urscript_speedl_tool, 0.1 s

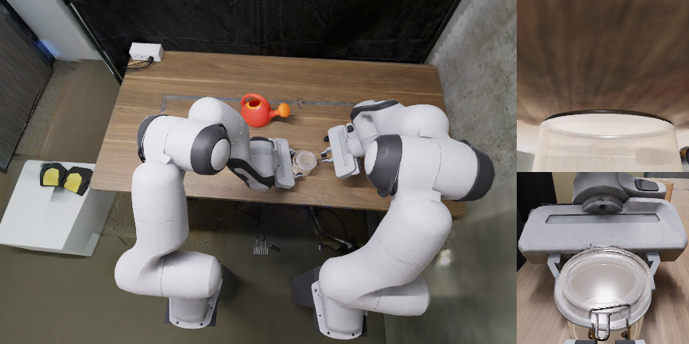R 251 1012 483, -80 60 -6, -7 1 100, 10. L 153 1062 475, 90 42 9, -10 0 99, 78. Camera 1100, 0 92 38, 100 0 0

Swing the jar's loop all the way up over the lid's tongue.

speedl(in_tool([-0.049, 0.000, 0.035, 0.04, -0.01, 0.01]), a=5) # right
rq_move(217) # right
speedl(in_tool([0.000, 0.000, 0.000, 0.00, 0.00, 0.00]), a=5) # left
rq_move(24) # left
